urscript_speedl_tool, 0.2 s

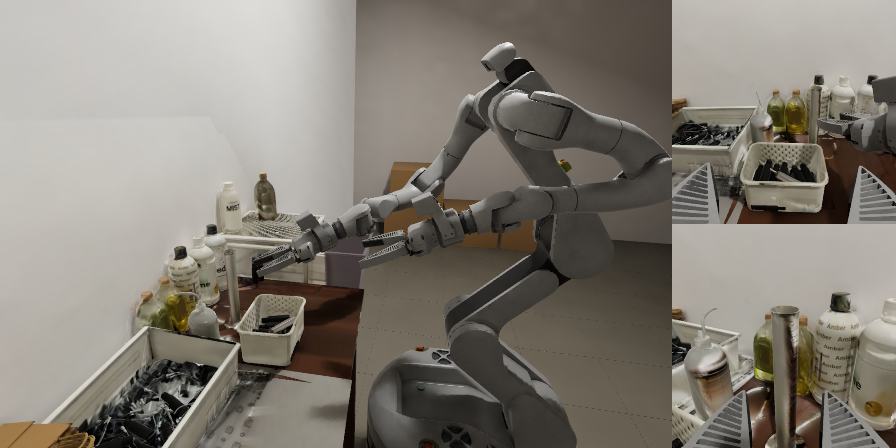R -220 533 1095, -89 34 -30, -31 0 95, 62. L 73 421 942, -93 36 10, 12 2 99, 119. Camera 708, 0 34 94, 100 0 0

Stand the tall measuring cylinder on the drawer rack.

speedl(in_tool([0.000, 0.004, 0.091, 0.00, 0.00, 0.00]), a=5) # right
rq_move(120) # right
speedl(in_tool([0.000, 0.000, 0.000, 0.00, 0.00, 0.00]), a=5) # left
rq_move(2) # left
